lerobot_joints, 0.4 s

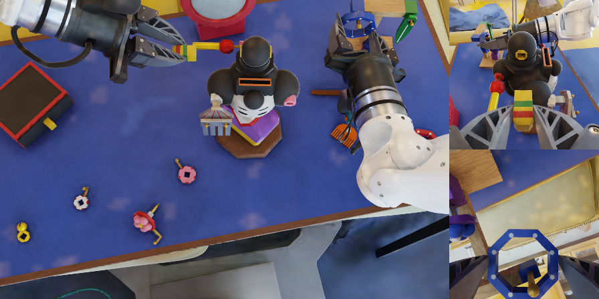R joints -36 -29 -18 -105 -95 51 44, 520 -273 322, 97 -9 -22, 17 92 37, 63. L joints -11 -46 32 -76 -72 -8 -64, 449 41 439, -12 -81 -57, -99 14 1, 17. Camera 78 31 1036, 34 -5 -94, -15 -99 0
{"right_j1.pos": -36.3, "right_j2.pos": -28.6, "right_j3.pos": -18.2, "right_j4.pos": -105.3, "right_j5.pos": -94.8, "right_j6.pos": 50.8, "right_j7.pos": 44.1, "right_grip.pos": 79, "left_j1.pos": -11.4, "left_j2.pos": -45.9, "left_j3.pos": 32.3, "left_j4.pos": -75.6, "left_j5.pos": -71.7, "left_j6.pos": -7.5, "left_j7.pos": -63.6, "left_grip.pos": 21}

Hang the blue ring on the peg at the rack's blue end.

{"right_j1.pos": -40.0, "right_j2.pos": -28.8, "right_j3.pos": -14.2, "right_j4.pos": -104.7, "right_j5.pos": -95.7, "right_j6.pos": 49.7, "right_j7.pos": 43.7, "right_grip.pos": 28, "left_j1.pos": -11.4, "left_j2.pos": -45.9, "left_j3.pos": 32.3, "left_j4.pos": -75.6, "left_j5.pos": -71.7, "left_j6.pos": -7.5, "left_j7.pos": -63.6, "left_grip.pos": 0}
